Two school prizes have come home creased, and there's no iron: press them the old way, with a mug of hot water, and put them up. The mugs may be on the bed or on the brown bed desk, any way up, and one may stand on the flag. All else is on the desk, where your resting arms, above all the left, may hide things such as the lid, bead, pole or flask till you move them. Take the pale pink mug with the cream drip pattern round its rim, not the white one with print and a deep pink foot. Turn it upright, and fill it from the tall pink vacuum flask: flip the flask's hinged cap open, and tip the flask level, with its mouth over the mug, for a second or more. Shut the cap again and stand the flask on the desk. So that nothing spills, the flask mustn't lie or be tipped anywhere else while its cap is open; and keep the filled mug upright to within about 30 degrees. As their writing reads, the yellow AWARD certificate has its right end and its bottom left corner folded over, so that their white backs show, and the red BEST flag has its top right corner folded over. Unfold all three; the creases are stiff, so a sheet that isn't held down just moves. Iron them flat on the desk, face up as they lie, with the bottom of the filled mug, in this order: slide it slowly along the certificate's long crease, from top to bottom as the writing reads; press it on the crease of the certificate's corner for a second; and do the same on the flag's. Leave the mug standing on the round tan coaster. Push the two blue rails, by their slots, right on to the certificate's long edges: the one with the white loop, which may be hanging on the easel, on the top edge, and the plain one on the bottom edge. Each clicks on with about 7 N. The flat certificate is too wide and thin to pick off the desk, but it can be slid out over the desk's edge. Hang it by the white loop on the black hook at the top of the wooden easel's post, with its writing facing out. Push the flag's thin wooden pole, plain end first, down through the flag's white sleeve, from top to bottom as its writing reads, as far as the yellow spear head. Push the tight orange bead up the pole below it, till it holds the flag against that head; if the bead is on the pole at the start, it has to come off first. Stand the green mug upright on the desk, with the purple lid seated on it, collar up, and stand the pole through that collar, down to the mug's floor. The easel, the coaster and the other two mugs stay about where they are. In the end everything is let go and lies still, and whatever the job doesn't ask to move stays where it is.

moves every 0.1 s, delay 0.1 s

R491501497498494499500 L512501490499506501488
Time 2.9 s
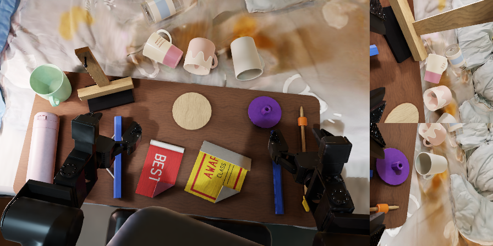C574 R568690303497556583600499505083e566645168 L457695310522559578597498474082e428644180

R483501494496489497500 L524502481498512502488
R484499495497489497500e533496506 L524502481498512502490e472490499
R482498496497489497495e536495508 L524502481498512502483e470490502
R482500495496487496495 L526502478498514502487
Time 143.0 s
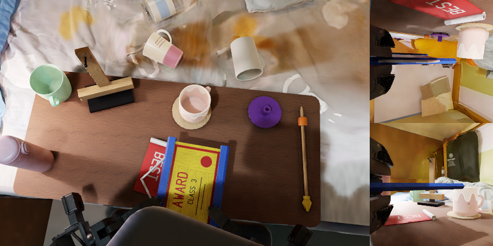C574 R514687252430499571500600501034e612626180 L486687255585491551488401502012e402628177

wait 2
R514501495
R529501490500500498500
R536503488500499497500
R523501492
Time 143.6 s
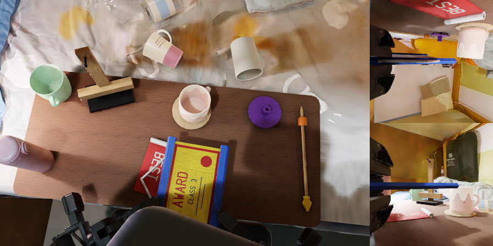C574 R521687249429500571501600501034e615622180 L486687255585490551488401502013e402628177

R516501509501497492500 L498494505504504505490
R517500522502494485500 L495489509508508510490
R519496532505494482500 L492487513511510513490
R516494533505494483500 L493488512511510513490
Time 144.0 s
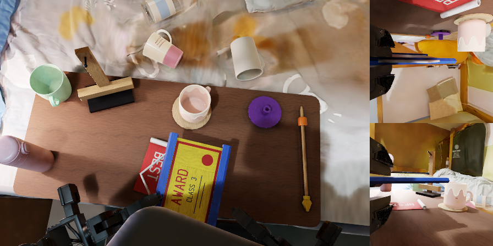C574 R529688253426511567516599502034e622614185 L485684257589494544496400494013e398626180

R515494532504493483500 L493487512511510513490
R515495532505493483500 L493487512511510513490
R514495532505493483500 L493487512511509513490
R514495532504493482500 L493488512511509513490
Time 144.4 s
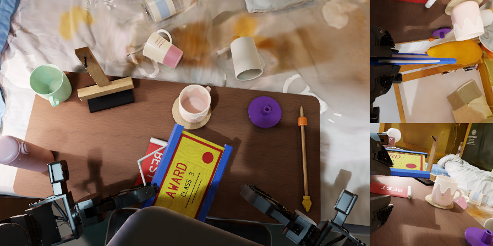C574 R535687264425525561538592508034e628606193 L483679262594503533510403480012e390622186

R515494533504493482500 L493488512511510513490
R515494533505493483500 L492488513511510513490
R515495532505493483505 L492487514511510513490
R515495533504493483505 L492487514511510513490
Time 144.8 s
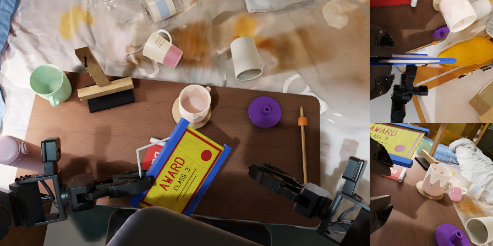C574 R542687277429545554562577517035e631598200 L480674267597517520524411461012e383616194

R515494533504493483505 L490487515511510513490
R516494534505493482500 L488488515511509513490
R515495534505493482500 L485490517512509513490e489486520
R515494535505494483500 L483491518511510513490
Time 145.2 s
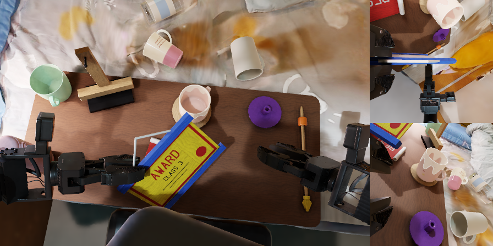C574 R549686289438561549577557527039e632596205 L476669272594532510532424443013e377609203

R516494535505494483500 L479491520511510513490
R516495535505493483500 L476491522512510513490
R513498534504494483500e489528516 L473494523511509513490
R511500532504495484500e487530520 L470495524511508512490
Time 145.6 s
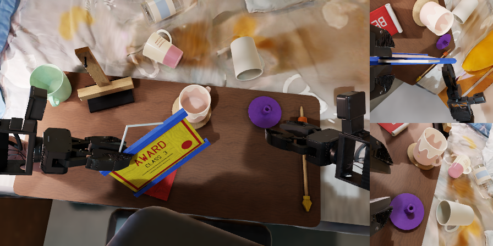C574 R555686302451574546586534538040e630603210 L468666280588547503534440428013e373603212

R505499522503497490500 L478497517507505508490
R501506521503497490500 L479497517507505508490
R498515522503495487500 L473498519508507511490
R496511516501496491500 L478498518507505509490
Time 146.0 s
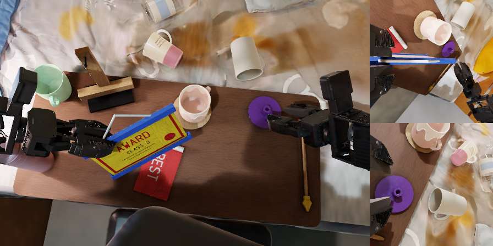C574 R557687310461579547589518543040e626612216 L460664286583556500533451419013e372598216

R496513516501496491500 L478497518507506508490
R495520520502496488500 L473497520509508510490
R492516512501497492500 L478496519508505508490
R497506504500499497500 L481497520506504506490
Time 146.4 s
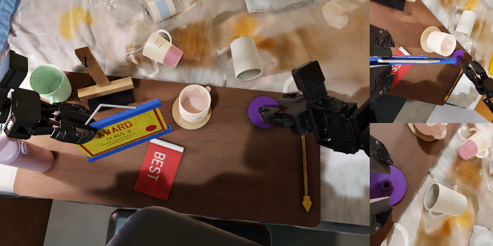C574 R555694318471584547587502549040e618620226 L450664293574567499530466411013e371594221

R503501501 L478498525506505507490
L476498527506505507490
L482499530504503504490
L486501534
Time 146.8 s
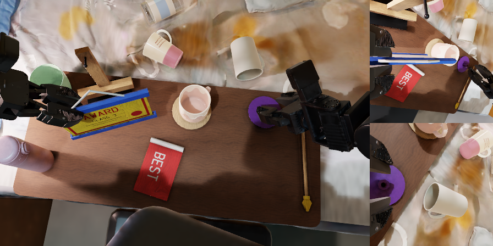C574 R554695319473584547587500550040e617621228 L442662303568573500526476406013e371587228

L486502534
L487503530
L489504525
L492503517
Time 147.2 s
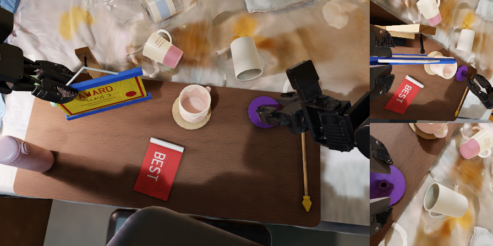C574 R554696319473584547587500550040e617621228 L438662315568573501526477406013e374577240

L494505514
L496505514
L495505513
L496503508
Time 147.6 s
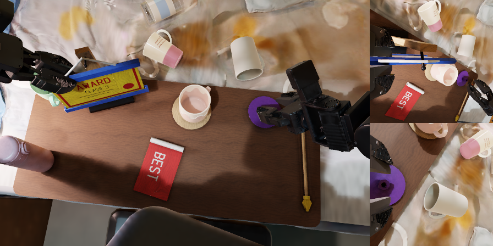C574 R555695319473584547587500550040e617621228 L436664322568574501526477406013e377574248

L498505504
L500506503
L500507503
L499507503
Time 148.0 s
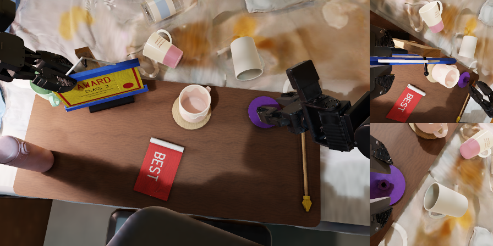C574 R555695319473584547587500550040e617621228 L435666323568574500526477406013e378574250

L499507503
L498505502
L498503501
L498503501
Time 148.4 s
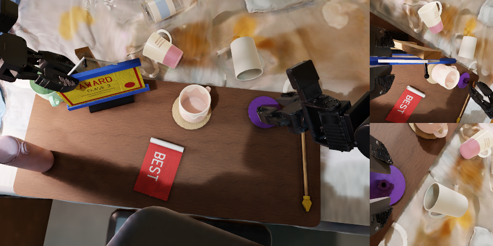C574 R555695319473584547587500550040e617621228 L436668324568573501526477406013e379574251

L497503501
L497503500
L498503500
L498503500
L498503500
L498502500
L498502500
L498502500
L498502500
L498502500
L498502500
L498502500
L498502500
L498502499
L499502499
L499501499
L499500499
L499500499500500501520
L499500499500500501520
L499500499500500500517
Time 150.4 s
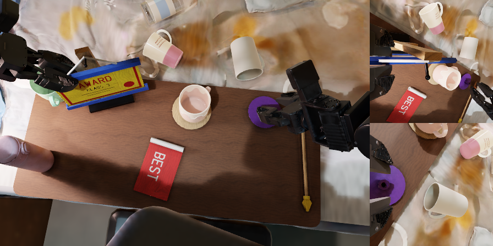C574 R555695319473584547587500550040e617621228 L435668324567574501526478406019e379574251

L501498502501500499508
L501497502
L501497502
L501497502
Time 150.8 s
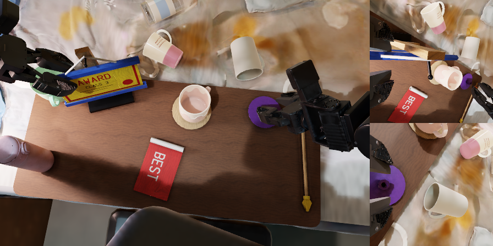C574 R555695319473584547587500550040e617621228 L435669323567574501526478406031e379574251

L501497502
L489484501
L477471500
L471477510503497502500
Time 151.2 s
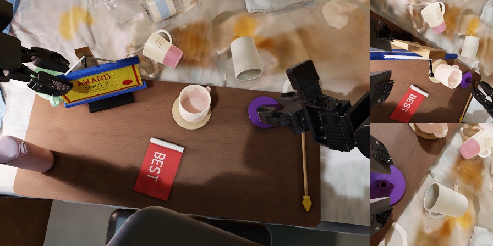C574 R555695319473584547587500550040e617621228 L432665323567574500525477406031e378574249

L469488519504494505500
L471493518503494505500
L473498520504493506500
L473503522505492507500
